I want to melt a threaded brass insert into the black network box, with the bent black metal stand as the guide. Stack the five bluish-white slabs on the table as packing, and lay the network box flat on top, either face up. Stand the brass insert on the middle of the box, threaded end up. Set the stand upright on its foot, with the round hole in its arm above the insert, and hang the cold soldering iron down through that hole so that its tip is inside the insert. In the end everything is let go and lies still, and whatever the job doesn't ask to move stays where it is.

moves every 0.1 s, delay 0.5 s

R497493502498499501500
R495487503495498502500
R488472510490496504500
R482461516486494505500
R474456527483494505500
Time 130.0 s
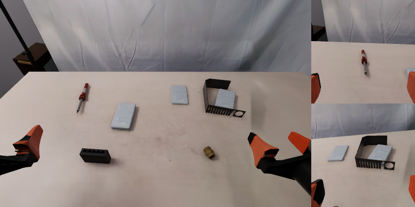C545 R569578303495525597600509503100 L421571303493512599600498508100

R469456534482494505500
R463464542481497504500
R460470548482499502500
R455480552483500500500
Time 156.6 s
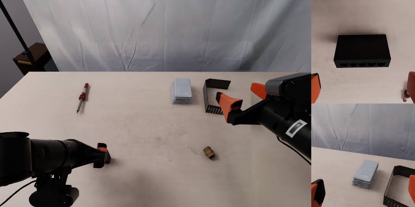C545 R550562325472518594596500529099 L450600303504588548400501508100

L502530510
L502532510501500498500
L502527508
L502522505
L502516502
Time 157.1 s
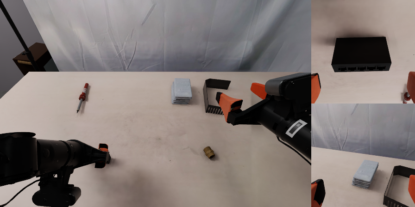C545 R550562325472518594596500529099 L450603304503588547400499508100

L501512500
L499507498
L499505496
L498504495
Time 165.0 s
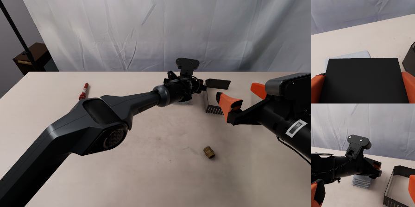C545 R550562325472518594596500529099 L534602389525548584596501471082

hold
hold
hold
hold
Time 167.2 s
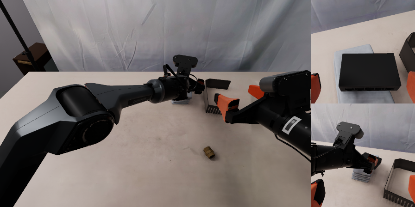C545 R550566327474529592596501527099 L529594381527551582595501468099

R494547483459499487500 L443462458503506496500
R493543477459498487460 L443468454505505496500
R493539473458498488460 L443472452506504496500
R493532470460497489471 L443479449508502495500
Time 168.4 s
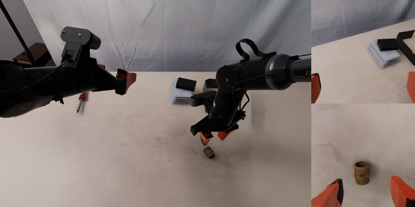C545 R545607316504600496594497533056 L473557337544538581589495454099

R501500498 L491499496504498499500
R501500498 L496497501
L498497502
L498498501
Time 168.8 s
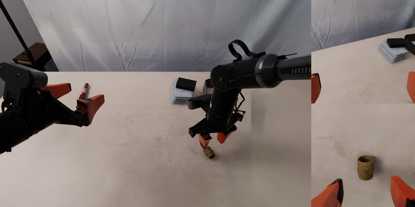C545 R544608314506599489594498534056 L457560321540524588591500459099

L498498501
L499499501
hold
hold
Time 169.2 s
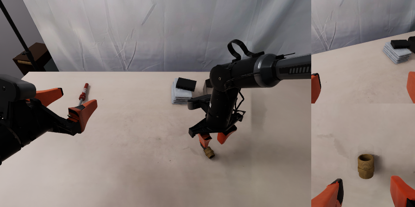C545 R545607314507599488594498534056 L454561319539520590592501460099

hold
hold
R500505499
R500510499
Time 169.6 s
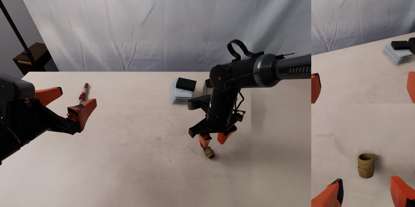C545 R545608314507599487594498534056 L453560319538519590592501461099

R500522498
R501531497
R501533498
R501530498
R500521499
R500514500
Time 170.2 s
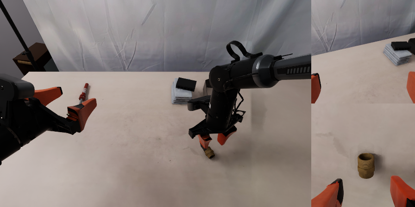C545 R545609313507599486594498534056 L453560319538519590592500461099

R500508500
R500504499
R500503498
R501503498
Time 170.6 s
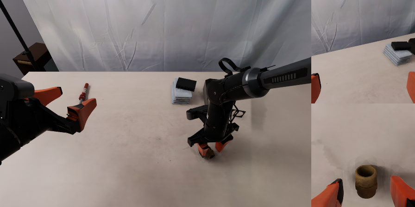C545 R545619312507599486594498533056 L453560319538519590592500461099

R501502498
R500502498
R500502499
hold
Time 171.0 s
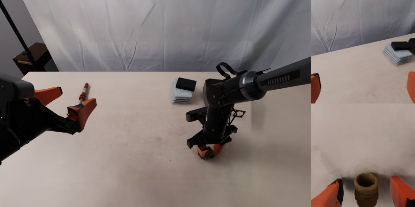C545 R545621313507599487594498533055 L453560319538519590592500461099

hold
hold
hold
R500500500500500499460
R500500500500500499460
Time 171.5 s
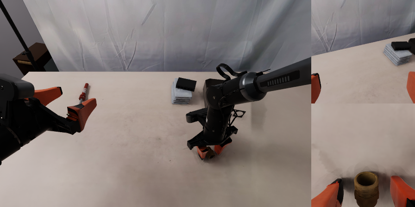C545 R545621312507599486594498533055 L453560319538519590592500461099

R500500500500500499460
R501500500500500500475
R501500501500500500475
R501500501500500500475
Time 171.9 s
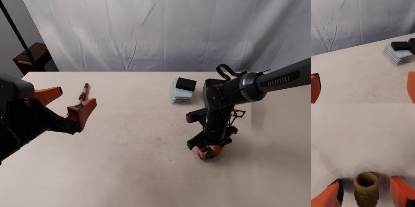C545 R545621312507599487594498534048 L453560319538519590592500461099

R500494501
R500488501
R493482512506501504490
R487476521511502507490
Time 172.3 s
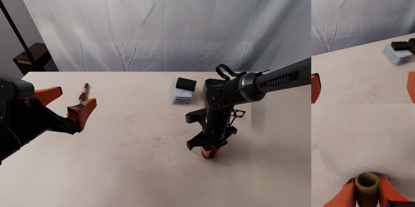C545 R545621312507599486594498534025 L453560319538519590592500461099

R476477542522503514490
R467481558531505520490
R464477573539506522490
R467470578543507522490
R474458577545508519490
R478449576546509517490
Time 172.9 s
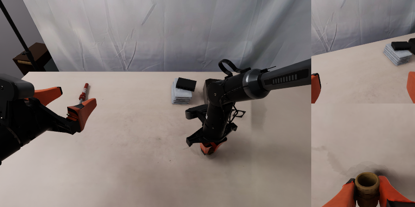C545 R543618315504600492594499533025 L453560319538519590592500461099

R484440574546511514490
R487434572547512513490
R498441572546515507490
R505449573545519504490
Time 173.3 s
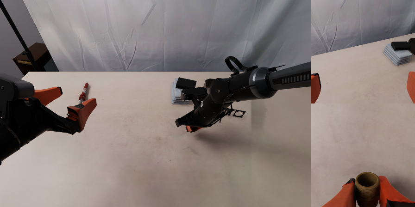C545 R531613337482593531596509528025 L453560319538519590592500461099

R516469572540521498490
R525486568536524495490
R525497551527520494490
R522501535519516494490
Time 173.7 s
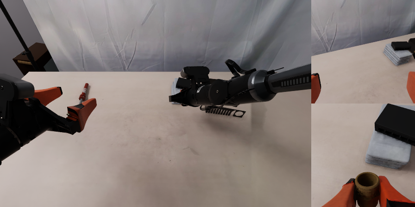C545 R526598361476563574597512521025 L453560319538519590592500461099

R514496519512509496490
R507489510508505498490
R503486505506502499490
R501486504505501500490
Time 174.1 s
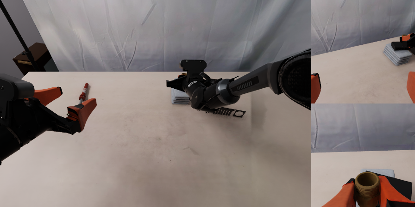C545 R530593384496529596600505502025 L453560319538519590592500461099

R501487504504501500490
R501488504504501500490
R501490503503500500490
R501493502
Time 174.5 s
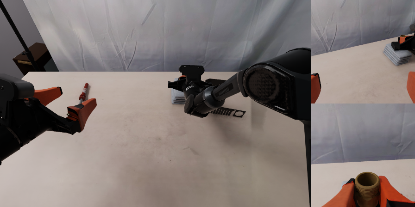C545 R534596390507519598600500493025 L453560319538519590592500461099

R500495501
R500496501
R500496501
R500497501
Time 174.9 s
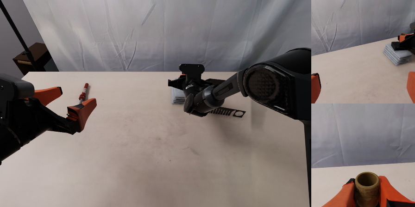C545 R534595390507517598600501492025 L453560319538519590592500461099

R500497500
R500498500
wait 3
R501503500
R501506500
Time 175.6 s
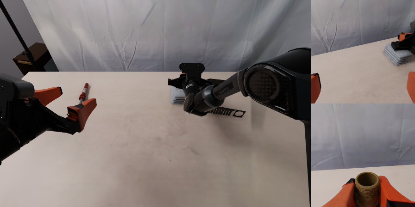C545 R534593391507516599600501492025 L453560319538519590592500461099

R501512500
R502518500
R501521500499501500490
R501522499
R501517499
R500512499
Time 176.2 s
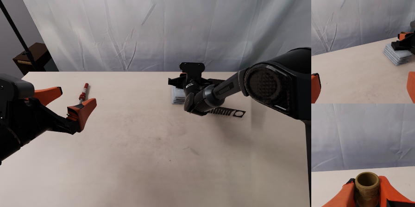C545 R534593391507515599600501493025 L453560319538519590592500461099

R499509500
R499508500
R499507500
R499507499
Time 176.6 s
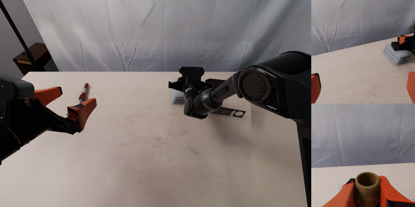C545 R535597391508515599600500492025 L453560319538519590592500461099

R499507499
R499505499
R499503500
R498502500
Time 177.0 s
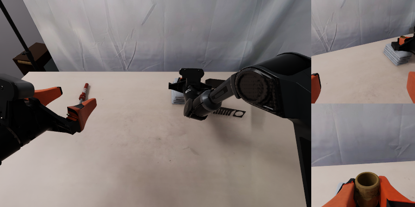C545 R535598391508514599600500492025 L453560319538519590592500461099

R499501500
R499500499
hold
R499500500500500500523
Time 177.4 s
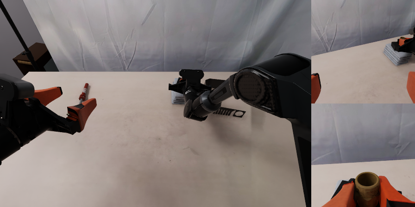C545 R535600391508515599600500492025 L453560319538519590592500461099

R500500500500500500523
R500500500500500500518
hold
hold
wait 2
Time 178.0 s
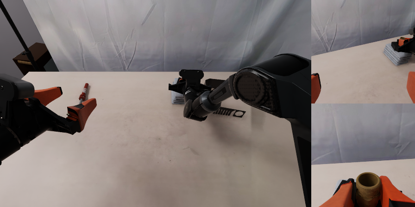C545 R535600391508515599600500491037 L453560319538519590592500461099

R500497495
R500493491
R499486483499498497500
R498479478499496495500
R494478478497490486500
R491480481495485478500
R487487483493479470500
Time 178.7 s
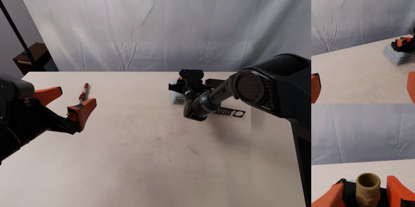C545 R535600391508515599600500492047 L453560319538519590592500461099

R487492485493476465500
R491496484494476463500
R493499483495476462500
R496502482496476461500
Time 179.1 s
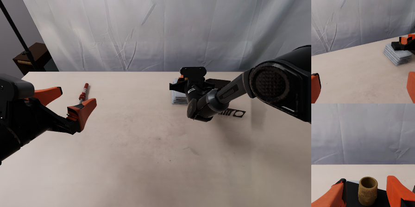C545 R534592385503515599600493498047 L453560319538519590592500461099

R498504482497477460500
R500506483498477460500
R502508484499477460500
R506511485499478460500
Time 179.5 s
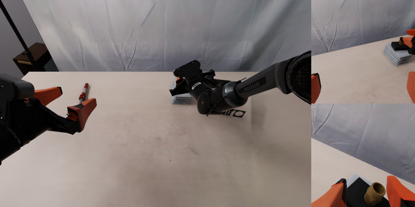C545 R529587381483523596588459525047 L453560319538519590592500461099

R508512486500478460500
R512512489500479460500
R514512492500479460500
R517511496501480460500
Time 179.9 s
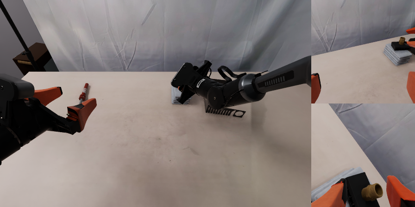C545 R527587376470535589552428546047 L453560319538519590592500461099

R519512497501480460500
R523513499501480460500
R526513501500480460500
R529514503499481460491
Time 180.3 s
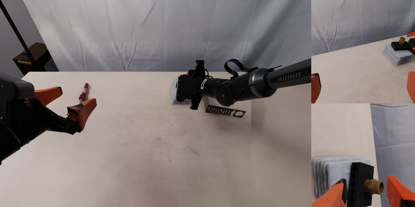C545 R528590372466549580504416553047 L453560319538519590592500461099

R532516505498481459491
R535517506497482458495
R538516507497482458500
R540513508497484459500
